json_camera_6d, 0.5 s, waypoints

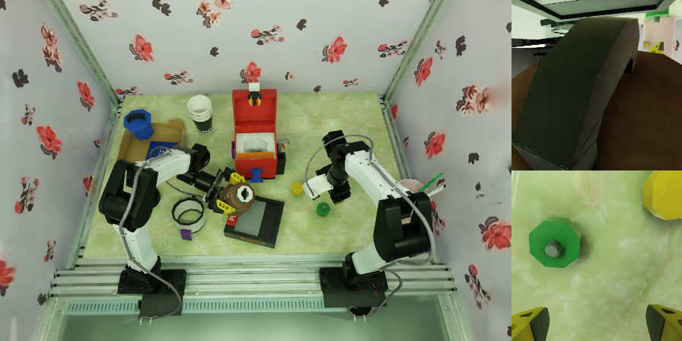R 240 62 984, -1 43 90, -41 -82 39, 64. L -53 81 910, 91 42 -3, 39 -82 42, 78. Camera 985, -1 -49 -87
{"right": {"position": [0.240, 0.062, 0.984], "rotation": [-0.911, 0.372, -0.181, -0.413, -0.825, 0.386], "gripper": 0.064}, "left": {"position": [-0.053, 0.081, 0.910], "rotation": [-0.156, 0.396, 0.905, 0.394, -0.815, 0.424], "gripper": 0.078}}

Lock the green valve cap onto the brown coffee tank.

{"right": {"position": [0.241, 0.090, 0.980], "rotation": [-0.950, 0.268, -0.158, -0.311, -0.843, 0.439], "gripper": 0.064}, "left": {"position": [-0.053, 0.082, 0.910], "rotation": [-0.167, 0.394, 0.904, 0.394, -0.814, 0.427], "gripper": 0.036}}
